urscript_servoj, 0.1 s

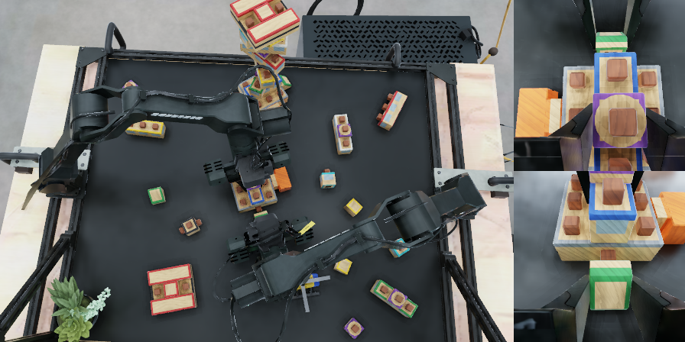R joints 26 139 103 -61 50 100, -70 -15 21, 72 26 -64, 34 -94 -1, 31. L joints 12 127 98 -56 29 81, 9 12 50, -47 -17 -87, -33 94 0, 31. Camera -223 -13 959, 28 2 -96, 5 -100 0
servoj([0.4593, 2.4308, 1.7933, -1.0645, 0.8675, 1.7414]) # right
rq_move(156) # right
servoj([0.2178, 2.2181, 1.7053, -0.9781, 0.5067, 1.4180]) # left
rq_move(155) # left

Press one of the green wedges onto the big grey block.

servoj([0.4550, 2.4310, 1.7860, -1.0517, 0.8672, 1.7356]) # right
rq_move(255) # right
rq_move(255) # left
